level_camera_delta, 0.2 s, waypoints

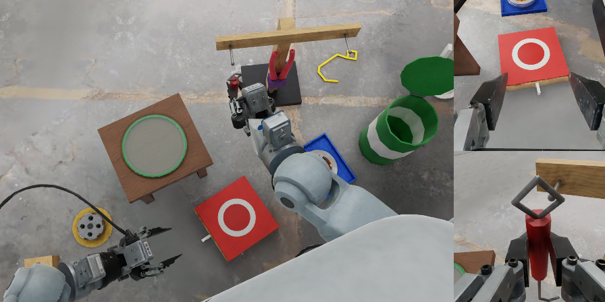R 12 869 364, -39 46 80, 90 2 43, 18. L -118 978 36, 70 64 31, 40 0 -92, 59. Camera 1200, 0 97 24, 100 0 0

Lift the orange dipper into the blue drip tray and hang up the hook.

R499525522500500500482 L500500501500500500501
